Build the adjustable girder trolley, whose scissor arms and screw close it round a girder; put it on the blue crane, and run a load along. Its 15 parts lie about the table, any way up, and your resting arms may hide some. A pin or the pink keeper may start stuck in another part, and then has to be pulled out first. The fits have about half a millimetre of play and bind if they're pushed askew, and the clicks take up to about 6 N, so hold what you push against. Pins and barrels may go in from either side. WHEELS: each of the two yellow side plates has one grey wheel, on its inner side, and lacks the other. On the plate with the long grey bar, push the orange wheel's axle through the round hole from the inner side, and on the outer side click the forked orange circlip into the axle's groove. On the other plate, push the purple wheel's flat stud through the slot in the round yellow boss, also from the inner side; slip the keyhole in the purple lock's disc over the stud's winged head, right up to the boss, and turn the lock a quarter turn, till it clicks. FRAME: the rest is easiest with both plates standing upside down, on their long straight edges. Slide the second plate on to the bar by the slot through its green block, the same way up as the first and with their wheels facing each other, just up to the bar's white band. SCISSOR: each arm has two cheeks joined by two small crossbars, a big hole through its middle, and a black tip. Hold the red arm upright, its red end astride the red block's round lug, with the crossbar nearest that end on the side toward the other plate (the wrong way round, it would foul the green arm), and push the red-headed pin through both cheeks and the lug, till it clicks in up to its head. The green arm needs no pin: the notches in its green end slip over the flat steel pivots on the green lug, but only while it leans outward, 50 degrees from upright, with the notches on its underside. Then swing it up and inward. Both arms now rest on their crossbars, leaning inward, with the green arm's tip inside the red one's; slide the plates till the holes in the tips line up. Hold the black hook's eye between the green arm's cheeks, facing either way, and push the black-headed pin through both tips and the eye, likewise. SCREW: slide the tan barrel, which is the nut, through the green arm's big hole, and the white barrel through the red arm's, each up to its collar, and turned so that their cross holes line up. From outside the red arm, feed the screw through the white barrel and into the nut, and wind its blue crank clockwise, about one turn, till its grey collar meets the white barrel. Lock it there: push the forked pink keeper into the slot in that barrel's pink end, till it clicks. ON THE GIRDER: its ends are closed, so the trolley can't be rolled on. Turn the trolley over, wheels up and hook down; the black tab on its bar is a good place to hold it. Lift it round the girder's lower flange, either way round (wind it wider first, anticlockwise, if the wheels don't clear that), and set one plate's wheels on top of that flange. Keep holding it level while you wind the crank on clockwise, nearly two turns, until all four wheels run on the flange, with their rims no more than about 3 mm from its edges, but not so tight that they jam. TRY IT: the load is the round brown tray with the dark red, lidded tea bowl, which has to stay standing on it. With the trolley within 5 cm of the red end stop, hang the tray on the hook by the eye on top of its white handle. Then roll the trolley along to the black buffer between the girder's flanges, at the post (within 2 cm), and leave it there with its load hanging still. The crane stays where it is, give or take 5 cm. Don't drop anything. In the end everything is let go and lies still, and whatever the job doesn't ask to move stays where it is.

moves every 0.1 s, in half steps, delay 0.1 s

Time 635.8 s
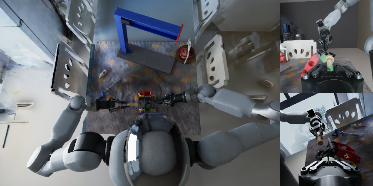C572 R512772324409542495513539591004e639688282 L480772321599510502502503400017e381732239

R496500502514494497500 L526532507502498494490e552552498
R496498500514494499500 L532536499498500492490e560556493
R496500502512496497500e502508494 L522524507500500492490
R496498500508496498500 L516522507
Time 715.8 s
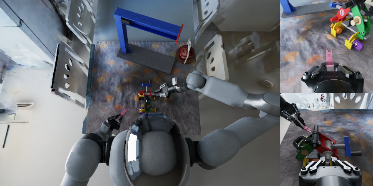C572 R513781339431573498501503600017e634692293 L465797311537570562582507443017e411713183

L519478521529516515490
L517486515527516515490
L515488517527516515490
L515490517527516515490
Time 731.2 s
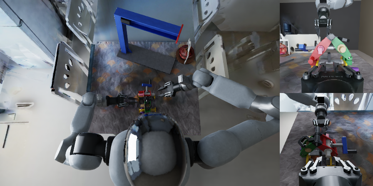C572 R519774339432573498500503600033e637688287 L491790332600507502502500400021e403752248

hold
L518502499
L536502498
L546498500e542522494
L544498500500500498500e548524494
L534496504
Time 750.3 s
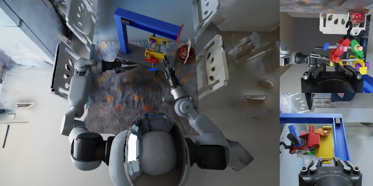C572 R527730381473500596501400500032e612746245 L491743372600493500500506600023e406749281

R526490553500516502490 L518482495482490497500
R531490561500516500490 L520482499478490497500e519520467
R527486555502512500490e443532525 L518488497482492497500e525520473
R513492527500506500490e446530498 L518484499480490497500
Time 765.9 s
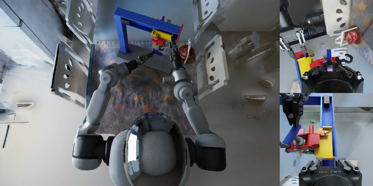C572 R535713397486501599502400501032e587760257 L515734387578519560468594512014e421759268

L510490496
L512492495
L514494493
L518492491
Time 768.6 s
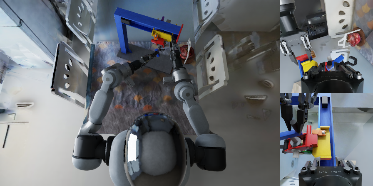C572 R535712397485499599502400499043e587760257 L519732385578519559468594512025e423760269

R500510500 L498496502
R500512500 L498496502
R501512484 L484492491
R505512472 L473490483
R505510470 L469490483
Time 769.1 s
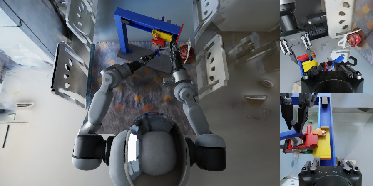C572 R535712395485498599502400499044e588760255 L518731384579519559468594512026e422760268

R503512482 L482492491
R503516486 L484492493
R503516486 L484492491
R503516486 L484492491
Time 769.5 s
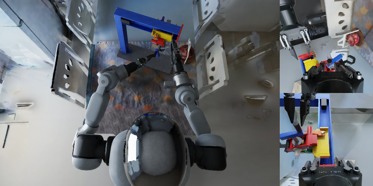C572 R536711391485498599502400498044e589759251 L514730382578519559468594512026e420759265

R503516486 L486494493
R503516488e495502480 L486494493
R503516488e493502480 L486494493
R501518488 L486492493
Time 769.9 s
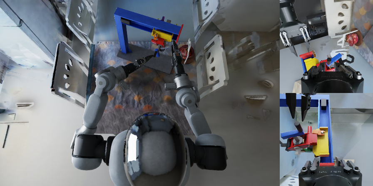C572 R536711389486498599502400498044e589759248 L512730380578519559468594512026e418759263

R500516492 L490494496
R498516498 L496496500
R500516500
R500516500 L498496500
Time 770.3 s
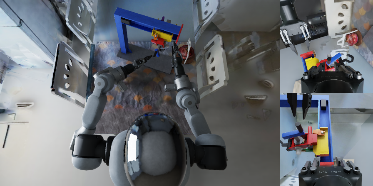C572 R536711387486498599503400498044e589759247 L511729379578519559468594512026e417759262

R498518500 L498496500
R498518500 L498496500
R498518500
R498518500
R498518500
R498514500
R500508500
R500504500
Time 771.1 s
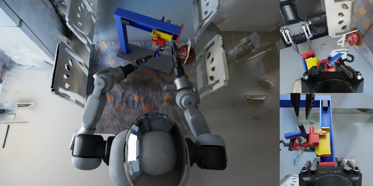C572 R536712387486499599502400499044e589759246 L511729379578519559468594512026e417759262

R500504500
R500504500
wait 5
R516520507497504514478
R533542515495508528478
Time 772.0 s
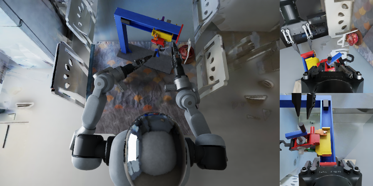C572 R537713387486499599504400500041e588759245 L510729379578519559468594512026e417759262

R541552516494512534484
R539550514494512536495
R535544514496512536500
R535546514494512534500
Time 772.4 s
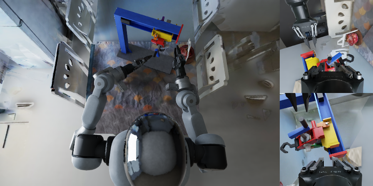C572 R543722390492500600529404502022e580761239 L510729379578519559468594512026e417759262

R533546513494512534500e475504487
R533542511494512536500e484502491
R529544511494510534500
R531542511496512534500
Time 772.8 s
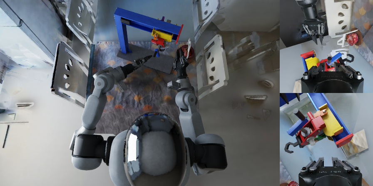C572 R549731393499503600553415503022e574762236 L510729379578519559468594512026e417759262

R529544511496512534500e480502495
R529544511494512534500e494500500
R527544513493510532500
R529540513496510534500
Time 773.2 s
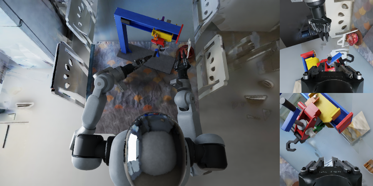C572 R555740395505508600573432502022e569763235 L510729379578519559468594512026e417759262

R531544511496512534500e490502502
R531546511496512534500e504500506
R527548513495510532500
R529546513496512534500
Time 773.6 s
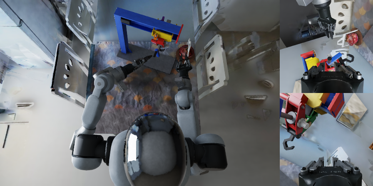C572 R560749397510514599588453497022e565763235 L510729379578519559468594512026e417759262

R531548513496512534500e492502510
R531548513496512534500e511502512
R533554513495510530500
R529550513495508530500
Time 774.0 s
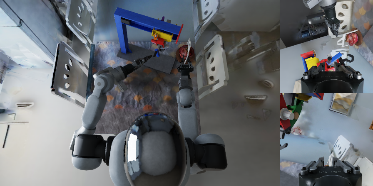C572 R566760399513520597597477491022e562764237 L510729379578519559468594512026e417759262

R522536509497508520500e516500509
R518526509499506514500e536500508
R510526508498502510500
R512524507498502508500
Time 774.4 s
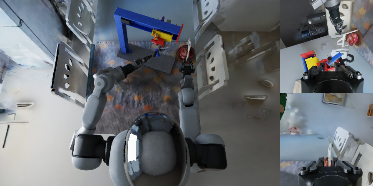C572 R570768401514524596599492487022e564764238 L510729379578519559468594512026e417759262

R512518505498504508500e534498506
R510512506500504508500e546496508
R504510506500500504500
R504512504
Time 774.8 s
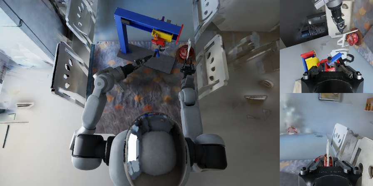C572 R572772402515526595599498485022e569764239 L510729379578519559468594512026e417759262

R506510504500502504500e536496506
R508510504500502506500e546494508
R502504504
hold
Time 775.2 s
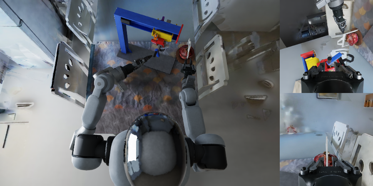C572 R574774402515527595599501484022e575763240 L510729379578519559468594512026e417759262

R498498504e510498506
R498498504e510498506
hold
hold
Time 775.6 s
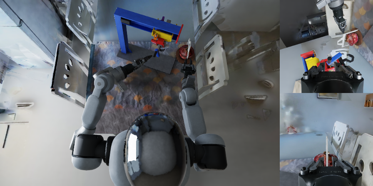C572 R574774402515527595599501485022e576762241 L510729379578519559468594512026e417759262

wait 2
R502502510
R503504518
R506508536
R506514550e528496553
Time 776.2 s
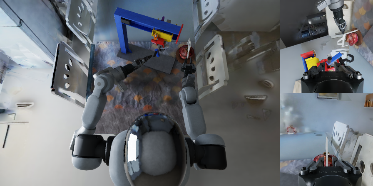C572 R574775405515526595599501484022e577763243 L510729379578519559468594512026e417759262

R506514554e533494559
R508514548
R506510536
R503508520
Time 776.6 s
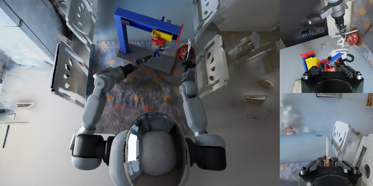C572 R576777415515526595599501484022e581762253 L510729379578519559468594512026e417759262

R499504512e517494515
R498504506498500500478e518494509
R500500502500500498478
R498500500500500500488
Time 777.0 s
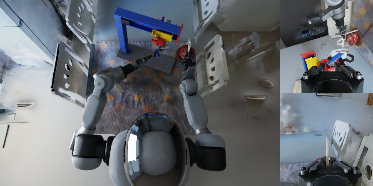C572 R576778417515527595599501484012e583761256 L510729379578519559468594512026e417759262

R500500500500500500495
R500500500500500500495
R500500500500500500495
R500488500
R500476500
R500466500
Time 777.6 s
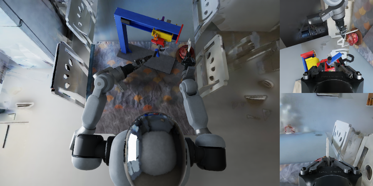C572 R576778417515528595599501484006e583761256 L510729379578519559468594512026e417759262

R502456502
R502464504e516494505
R502476504e516494505
R500486502
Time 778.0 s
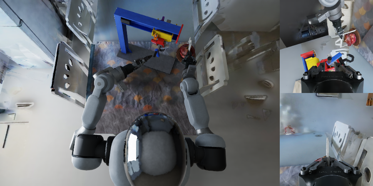C572 R576774417515528595599501484006e584761256 L510729379578519559468594512026e417759262

R498488502
R498486502
R498488502
R498488502
R500488502
R500488502
R500488502
R500488502
R500488502
R500490502
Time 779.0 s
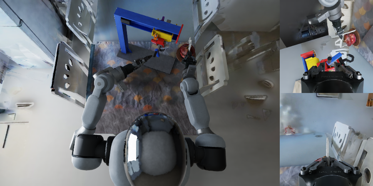C572 R576773417515528595599501484006e585761256 L510729379578519559468594512026e417759262

R500494502
R500494502
hold
hold
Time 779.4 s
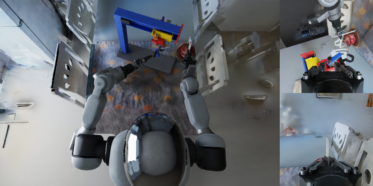C572 R576772417515527595599501484006e585761256 L510729379578519559468594512026e417759262

hold
hold
R478490491500504500495 L473498487500500502487
R453482482500506500495 L447496472502500504487
R435482481500502502495 L443498473502500504491
